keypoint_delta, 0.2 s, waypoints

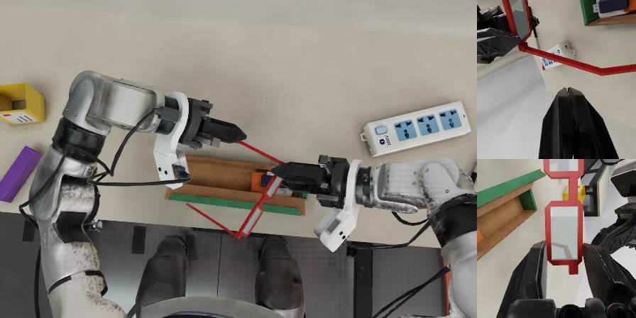R 62 675 110, -90 41 17, -37 -90 22, 27. L -2 665 163, 81 59 -7, -53 77 36, 0. Camera 852, 0 98 19, 100 0 0

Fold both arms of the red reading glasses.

R500500500495489503504511497 L500502501496503500497504501
